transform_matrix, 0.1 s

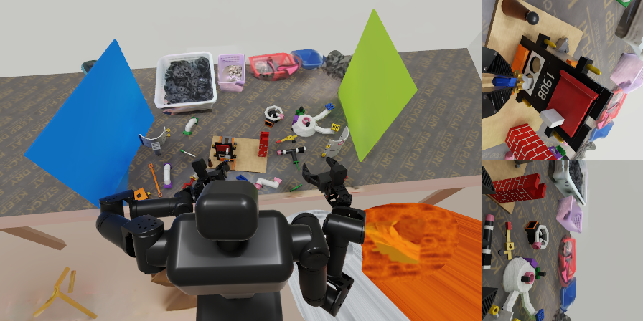R 368 -336 217, 93 25 -26, 26 -97 1, 94. L 441 35 62, 81 -37 -45, -12 -86 50, 10. Camera -167 -34 1178, 49 0 -87, -3 -100 -1
right matrix: 0.249 0.260 0.933 0.368 0.074 -0.966 0.250 -0.336 0.966 0.006 -0.260 0.217; gripper: 0.094
left matrix: 0.569 -0.118 0.814 0.441 0.354 -0.858 -0.372 0.035 0.742 0.500 -0.447 0.062; gripper: 0.010

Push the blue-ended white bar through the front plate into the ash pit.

left matrix: 0.569 -0.118 0.814 0.445 0.354 -0.858 -0.372 0.035 0.742 0.500 -0.447 0.061; gripper: 0.000
